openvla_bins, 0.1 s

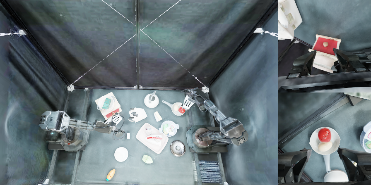R 342 92 1182, 0 46 89, -56 73 -38, 55. L -191 179 1181, -3 -18 98, -80 59 8, 60. Camera 1246, 0 -45 -89

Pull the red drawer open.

128 128 128 128 128 128 232 127 127 134 128 128 128 210
